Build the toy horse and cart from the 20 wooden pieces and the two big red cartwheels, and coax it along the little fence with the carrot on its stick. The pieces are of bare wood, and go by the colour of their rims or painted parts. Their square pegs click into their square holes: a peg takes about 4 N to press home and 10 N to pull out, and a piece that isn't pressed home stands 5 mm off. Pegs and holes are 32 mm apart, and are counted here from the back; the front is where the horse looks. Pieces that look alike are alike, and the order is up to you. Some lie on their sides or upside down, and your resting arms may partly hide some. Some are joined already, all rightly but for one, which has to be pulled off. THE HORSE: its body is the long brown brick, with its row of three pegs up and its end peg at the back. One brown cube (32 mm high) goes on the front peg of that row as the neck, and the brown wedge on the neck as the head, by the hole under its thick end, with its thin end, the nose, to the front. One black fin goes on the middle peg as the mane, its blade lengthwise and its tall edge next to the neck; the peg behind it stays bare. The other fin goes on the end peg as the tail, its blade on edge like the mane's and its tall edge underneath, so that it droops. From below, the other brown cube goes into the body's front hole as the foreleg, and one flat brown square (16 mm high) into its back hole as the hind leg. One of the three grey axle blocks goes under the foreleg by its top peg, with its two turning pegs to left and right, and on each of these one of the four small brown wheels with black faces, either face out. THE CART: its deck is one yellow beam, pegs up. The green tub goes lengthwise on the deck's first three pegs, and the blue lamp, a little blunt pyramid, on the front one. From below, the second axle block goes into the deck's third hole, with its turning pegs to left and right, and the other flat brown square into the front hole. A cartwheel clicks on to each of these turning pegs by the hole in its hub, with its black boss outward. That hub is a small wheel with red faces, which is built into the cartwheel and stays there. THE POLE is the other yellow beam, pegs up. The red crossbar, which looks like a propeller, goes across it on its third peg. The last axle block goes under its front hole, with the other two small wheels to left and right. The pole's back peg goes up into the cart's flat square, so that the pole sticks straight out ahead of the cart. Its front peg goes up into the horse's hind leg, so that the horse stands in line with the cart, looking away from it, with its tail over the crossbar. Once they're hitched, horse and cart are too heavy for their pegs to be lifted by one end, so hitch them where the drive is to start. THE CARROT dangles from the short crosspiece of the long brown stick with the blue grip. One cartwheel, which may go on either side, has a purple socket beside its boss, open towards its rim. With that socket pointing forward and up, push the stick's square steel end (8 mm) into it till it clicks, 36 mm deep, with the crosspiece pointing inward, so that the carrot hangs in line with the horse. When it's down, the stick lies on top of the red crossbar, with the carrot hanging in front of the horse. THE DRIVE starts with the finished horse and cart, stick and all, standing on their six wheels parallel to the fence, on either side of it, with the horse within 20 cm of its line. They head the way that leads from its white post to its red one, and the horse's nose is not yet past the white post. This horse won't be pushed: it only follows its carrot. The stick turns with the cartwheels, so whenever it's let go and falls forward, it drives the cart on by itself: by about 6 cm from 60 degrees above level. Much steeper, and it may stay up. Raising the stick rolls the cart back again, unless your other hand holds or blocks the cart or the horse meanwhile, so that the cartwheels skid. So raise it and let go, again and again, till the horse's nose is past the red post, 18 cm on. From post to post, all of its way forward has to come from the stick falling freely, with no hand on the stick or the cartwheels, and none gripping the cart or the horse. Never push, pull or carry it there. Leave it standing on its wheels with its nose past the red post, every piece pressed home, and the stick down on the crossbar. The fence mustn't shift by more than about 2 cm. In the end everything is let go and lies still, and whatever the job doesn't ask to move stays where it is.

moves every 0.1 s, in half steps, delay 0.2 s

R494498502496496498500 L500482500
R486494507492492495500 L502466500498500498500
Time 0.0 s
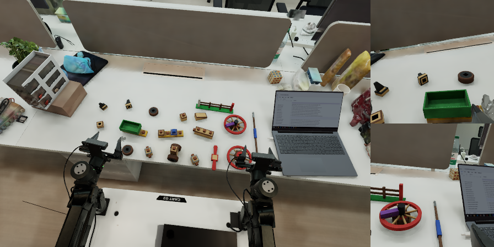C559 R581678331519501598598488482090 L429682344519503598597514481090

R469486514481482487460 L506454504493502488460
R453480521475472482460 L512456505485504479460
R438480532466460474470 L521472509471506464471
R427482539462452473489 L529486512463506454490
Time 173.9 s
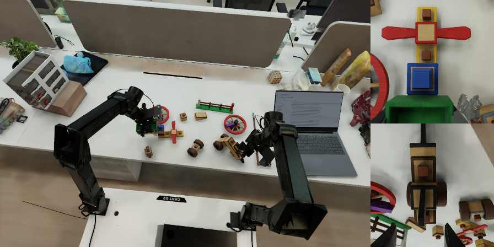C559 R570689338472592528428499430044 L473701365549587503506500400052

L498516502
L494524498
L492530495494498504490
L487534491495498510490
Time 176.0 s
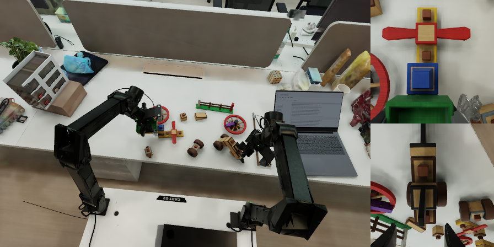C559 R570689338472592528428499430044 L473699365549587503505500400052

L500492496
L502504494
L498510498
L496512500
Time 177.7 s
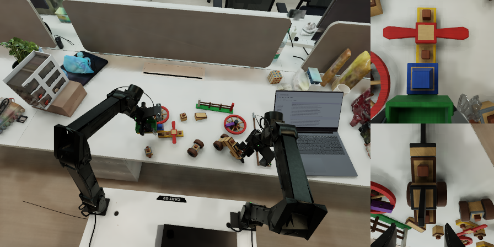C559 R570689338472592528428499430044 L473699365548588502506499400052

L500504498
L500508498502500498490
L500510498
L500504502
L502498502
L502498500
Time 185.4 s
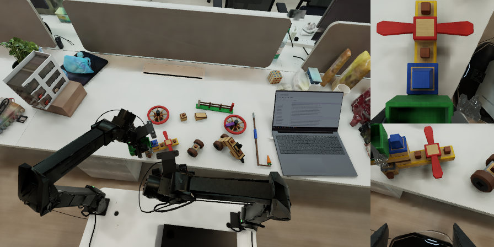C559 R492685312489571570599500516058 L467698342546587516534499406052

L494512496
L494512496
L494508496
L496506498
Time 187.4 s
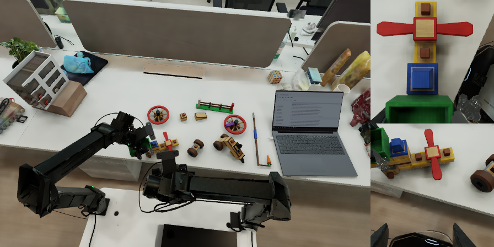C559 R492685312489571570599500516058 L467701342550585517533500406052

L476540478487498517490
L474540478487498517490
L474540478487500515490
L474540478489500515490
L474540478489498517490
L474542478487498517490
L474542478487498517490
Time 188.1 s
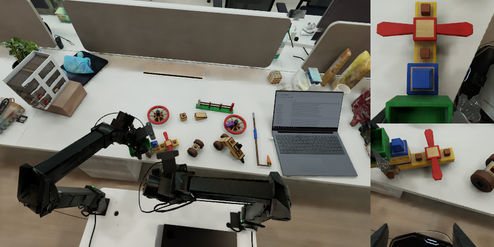C559 R492685312489571570599500516058 L468701342550585517533500405052

L474542478487498517490
L483516487493498511490
L490490495496500506490
L492486497496498506490
L498480502
L502482504
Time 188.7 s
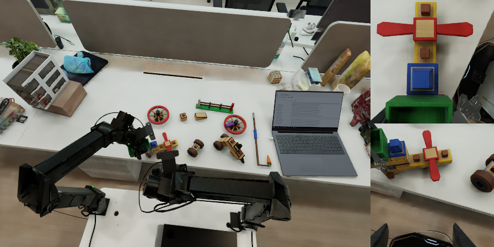C559 R492685312489571570599500516058 L467700341548586516533499406052

L502482504
L498498502
L494510500498496504490
L494516496
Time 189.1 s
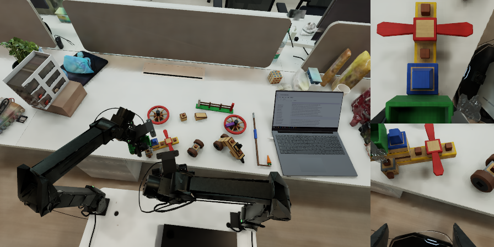C559 R492685312489571570599500516058 L468695343548586516532500405052

L498516496498500504490
L500512498
L500512498
L498510498
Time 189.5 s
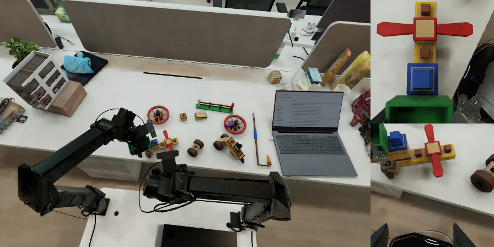C559 R492685312489571570599500516058 L468697342547587516533499406052

L496508498
L494508500
L494508500
L494508500
L496506500
L496504500
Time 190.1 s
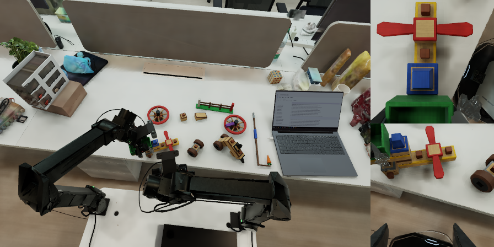C559 R492685312489571570599500516058 L468698342547587516533499406052

hold
hold
hold
hold
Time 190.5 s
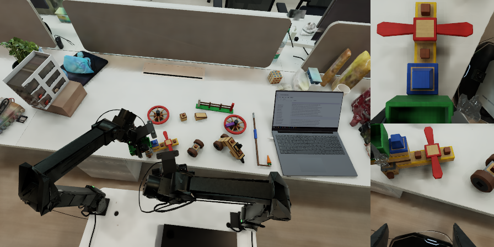C559 R492685312489571570599500516058 L468698342546587516533499406052

L498500498500502498490
L496500496502504498490
L498500494
L500500494
L502502496
L502502498
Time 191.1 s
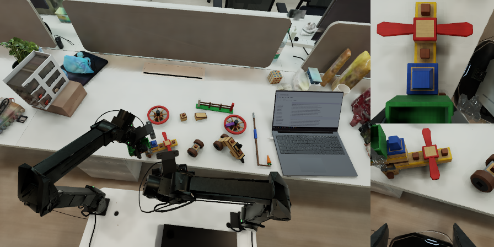C559 R492685312489571570599500516058 L467699341546587516533500406052

L500502498
L498504498
hold
L502500498
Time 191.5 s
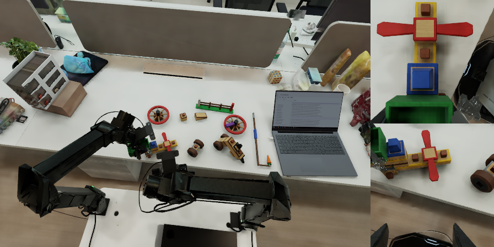C559 R492685312489571570599500516058 L466701341546587516533500406052

L504500498
hold
L504500498
L502502498
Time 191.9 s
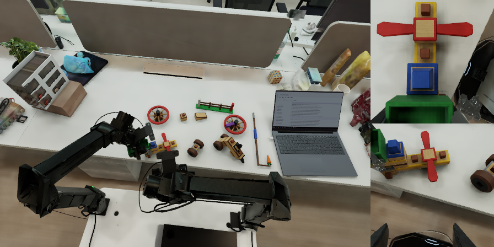C559 R492685312489571570599500516058 L466701341546587516533500406052

L502504498
L500506496
L500508496
L502510494
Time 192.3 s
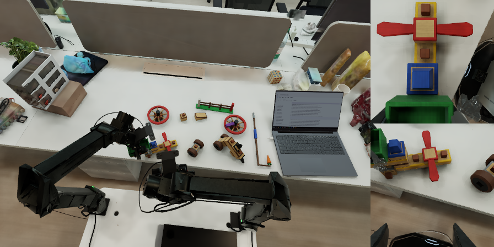C559 R492685312489571570599500516058 L466701341548586516532500405052

L498512496
L496516498
L489526493494500504490
L487534487493498509490
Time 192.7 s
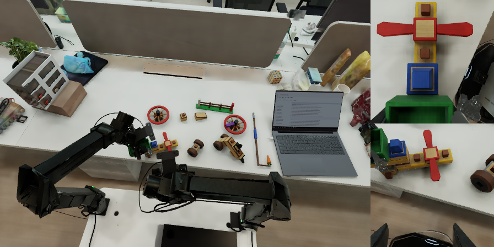C559 R492685312489571570599500516058 L467701341549586517532500405052

L483538483491498513490
L479542479487498515490
L478540477487498515490
L478540477487498515490
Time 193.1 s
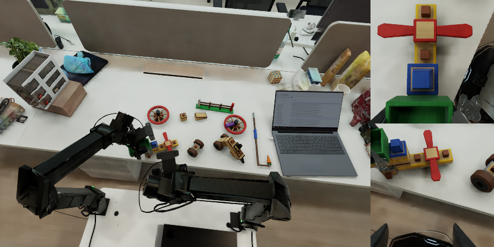C559 R492685312489571570599500516058 L467701342550585517532500405052

L476540478487498515490
L476538478489498515490
L476538478487498515490
L476540478487498517490
L476540478487498517490
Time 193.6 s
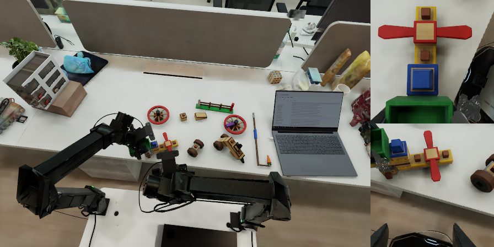C559 R492685312489571570599500516058 L467701342551584517532500405052

L476540478487498517490
L476538478487498517490
L476540478487498517490
L476540478489498517490
L476538478489498517490
L476540478487498517490
L476540478487498517490
L476540478487498515490
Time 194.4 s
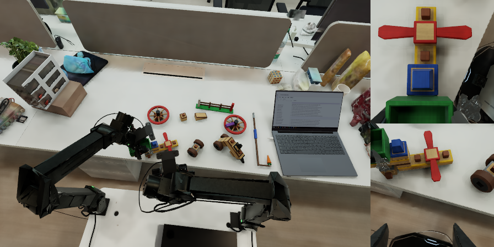C559 R492685312489571570599500516058 L467701342551584517532500405052

L476540476489498515490
L476538476489498517490
L476540478487498517490
L476540478487498517490
L481514485491498511490
L490490495496500506490
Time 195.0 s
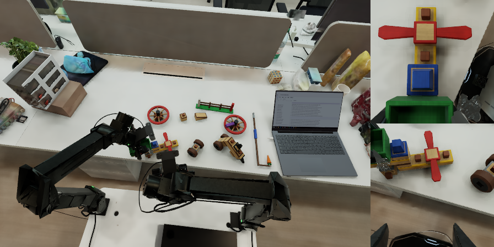C559 R492685312489571570599500516058 L468701342551584517532500405052

L492486495496500506490
L498478502
L506474506500498500490
L508474503
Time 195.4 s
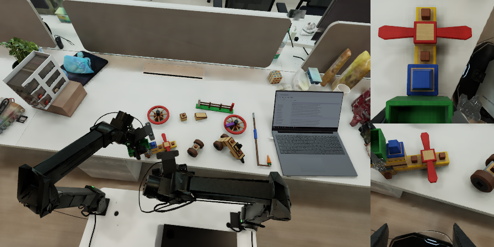C559 R492685312489571570599500516058 L467699342548586516533500405052

L504488502
L500500502
L500508498
L504508498
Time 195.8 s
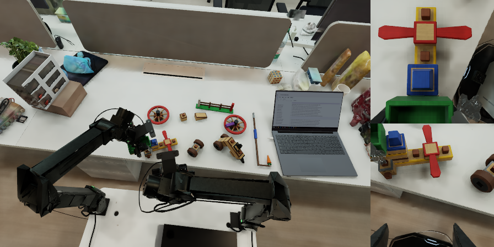C559 R492685312489571570599500516058 L467697342548586516532500405052

L504506498
L506504498
hold
hold
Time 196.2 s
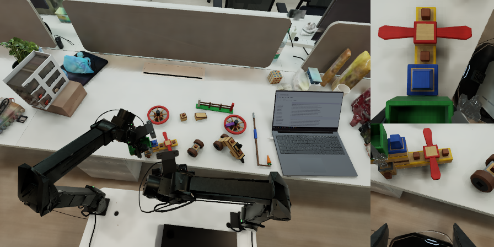C559 R492685312489571570599500516058 L468698342548587516533499405052

hold
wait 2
L491496493502504496490
L483492485505508490490
L487496489503506490490
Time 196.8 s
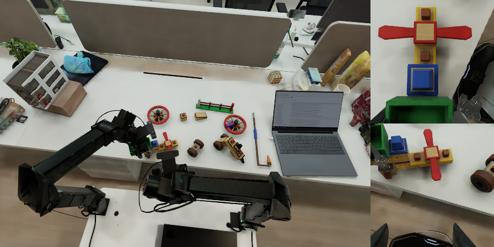C559 R492685312489571570599500516058 L468698341548586516533499406052

L498502496502504494490
L502504500
L500502502
L502500500
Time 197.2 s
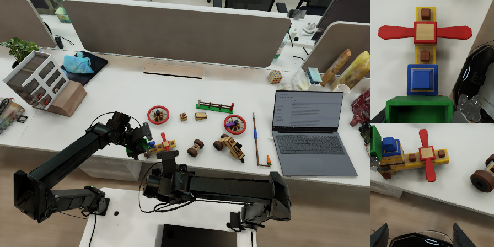C559 R492685312489571570599500516058 L465699340551584517532500405052

hold
hold
hold
hold
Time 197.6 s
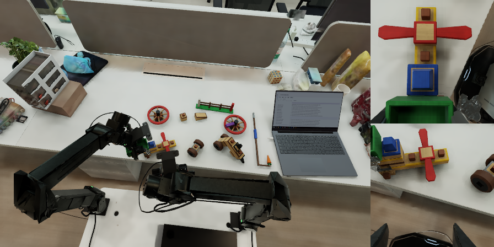C559 R492685312489571570599500516058 L465699340551584517532500405052

hold
hold
hold
L502504502
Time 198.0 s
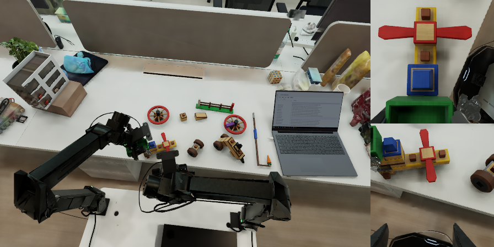C559 R492685312489571570599500516058 L465699340552584517531500405052

L504506504498498500490
L500508502
L496506500
L496506498
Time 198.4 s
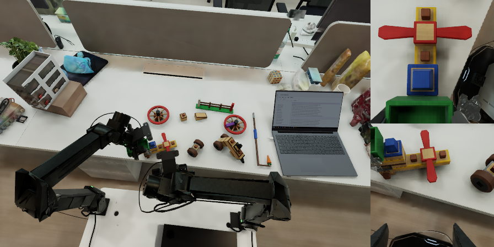C559 R492685312489571570599500516058 L466700341552584516531499405052

hold
L500500500
L500500502
L500502502
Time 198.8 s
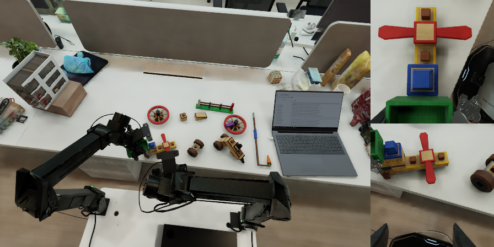C559 R492685312489571570599500516058 L465701340552584516531499405052

L500504500
L500504500
L500504500
L502504500
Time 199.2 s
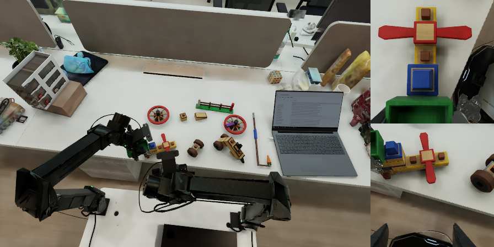C559 R492685312489571570599500516058 L465702340552584516531499405052

L502506498
L500506500
L498506502
L494514498498500502490
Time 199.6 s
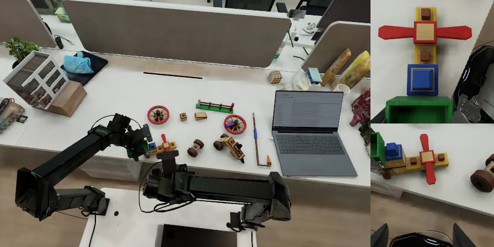C559 R492685312489571570599500516058 L465702340552584516531499405052

L491524491494498506490
L487528487493498511490
L483530483491496513490
L483524485491496511490
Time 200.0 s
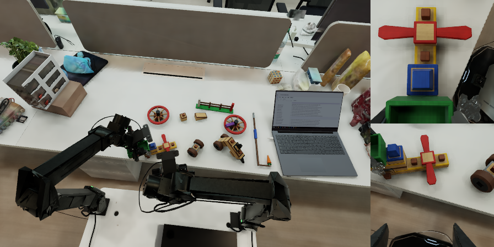C559 R492685312489571570599500516058 L465704340552584516531499405052

L483524485493498511490
L483524485493498511490
L483524485491498511490
L483524485491496511490
L483524485491496511490
L483524485491498513490
L483524485491498513490
L483524485491496511490
L483524485491496511490
L483524485493498511490
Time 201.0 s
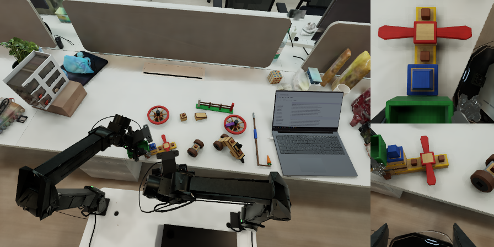C559 R492685312489571570599500516058 L465704340552584516531499405052

L491510493496498506490
L500496502502500500490
L500488502
L500478500
L494466504500496502490
L489462509502494500490
R493504509498498498500 L471456518504486500490
R485508515494496496500 L456450525504480500490
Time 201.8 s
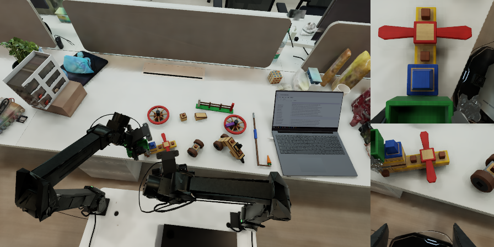C559 R492685312489571570599500516058 L465699341553583517532499405052

R464520537486488495483 L432446537504470500490
R448532554479480493483 L413448542504462500490
R437538579477470494491 L401476541500458500490
R432540591478464496500 L396502537498458500490
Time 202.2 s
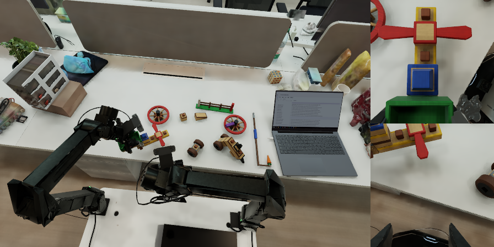C559 R486690321488577562597497522043 L450689349548582532553502415052

R435536603482460501500 L412526528494464500490
R441532606486456505500 L429540521494472500490
R452526612492456507500 L457532513496482500490
R460524613499456508500 L475520510498490500490
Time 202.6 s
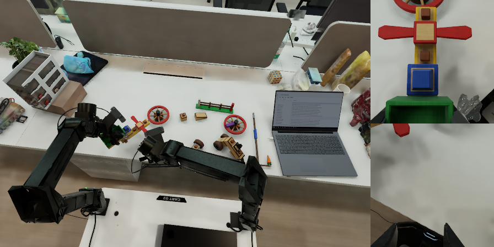C559 R477696339478584550592500540043 L434693354539584538570500428052

R472522616505456512500 L488506507
R480518618509456513500 L494502502
R490512621513456515500
R498508620517456515500
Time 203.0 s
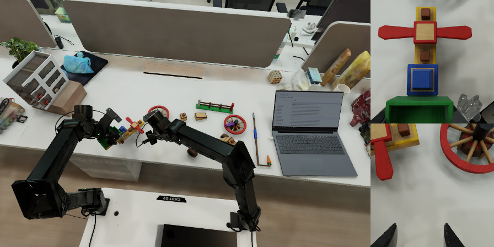C559 R474703366461581543578505562043 L431696355538584539573499431052

R507506604521460513500
R510502590521464513500
R502496560517474511500
R499494538513480509500
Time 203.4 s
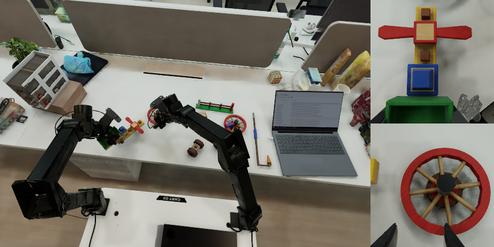C559 R479706386448574542564501577043 L431696355538584539573499431052

R489492513506486506500
R488492503504492506500
R490494497502494504500
R490494497500496504500
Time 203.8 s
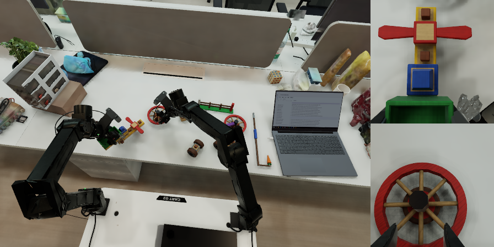C559 R479706390445572542560499580043 L431696355538584539573499431052

R490492497500496504500
R490492497500496504500
R492494497
R494494500
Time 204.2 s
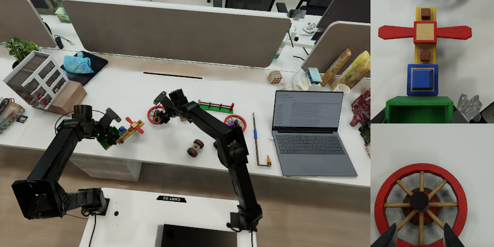C559 R479706389444572542559500580043 L431696355538584539573499431052

R496494500
hold
hold
hold
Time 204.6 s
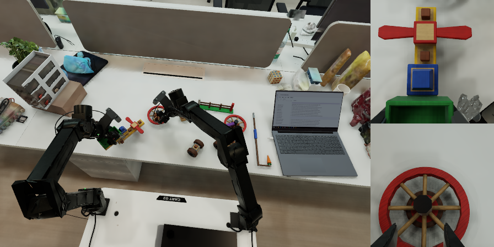C559 R478705389443571542559500581043 L431696355538584539573499431052

hold
R492510507
R485520511
R479528513
R477530516
R481524515
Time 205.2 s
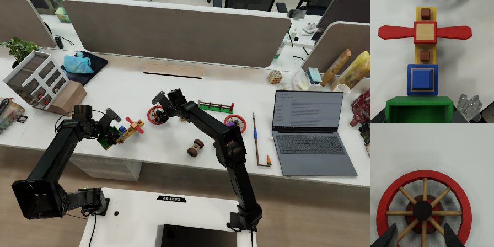C559 R475708391443571541558500581043 L431696355538584539573499431052

R487520513
R495512510
R499508508
R500504506
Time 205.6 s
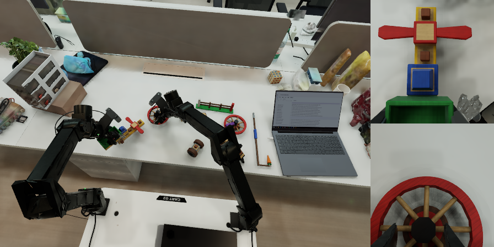C559 R472711393442571541557500582043 L431696355538584539573499431052

R502502504
R504502502500504500460
R504502502500504500460
R504502504500502500472
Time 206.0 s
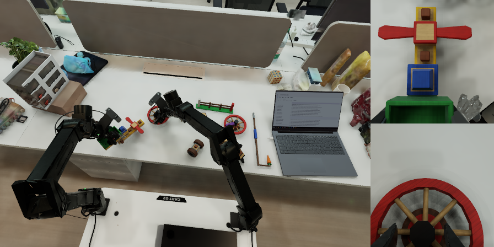C559 R472712393442571541557500582027 L431696355538584539573499431052

R502500502500502500480
R502500500500502500480
R502500500500502500480
hold
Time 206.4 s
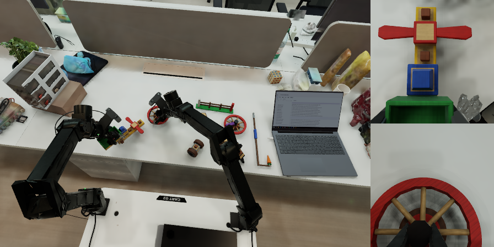C559 R472712393442570541558500581020 L431696355538584539573499431052

hold
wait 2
L486488495
L471476490
R502486500 L471458486504512500490
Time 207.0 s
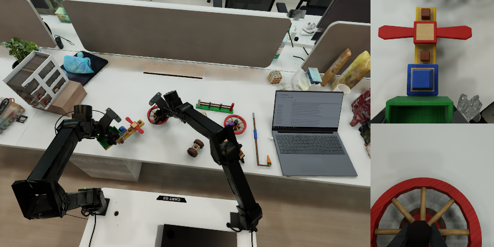C559 R472712393442570542559500581020 L430695355538584539573499432052

R502474500 L477446482506524498490
R512468493492498501490 L531458488512542495490
R517460489490494503490 L584476494514556495490
R536452469474490508490 L622484494518566493490
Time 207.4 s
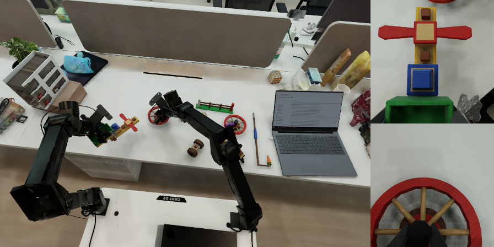C559 R474711392445573540559501581020 L426686354542581540565504424052

R555448452463486511490 L630480491524568492490
R571448427447486516490 L631478481525570490490
R578448408439486518490 L628478473525568488490
R573448401431490523490 L625478459523566486490
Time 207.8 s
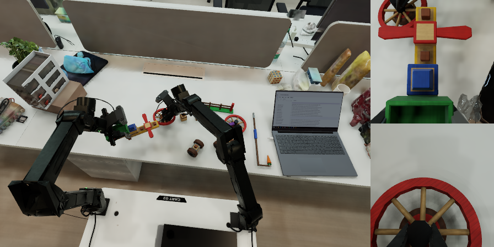C559 R488703383440579516556527578020 L454682351563574525521515403052

R565446397430494529490 L623476449523566486490
R556444408430500533490 L616478442521562485490
R551442420430506537490 L612482438519556485490
R540444439434510537490 L615500446515542487490
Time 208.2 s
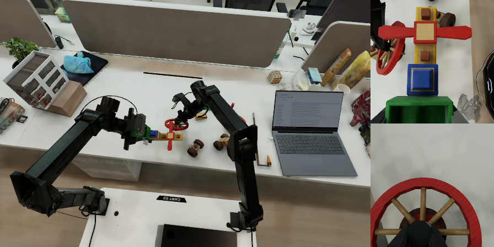C559 R502695367430569484551565557020 L477678341575566505482529406052

R533446452440512536490 L621516458511530489490
R518458467456510531490 L593522480506514494490
R508472477468510524490 L560522496
R495484482481506517490 L526512506
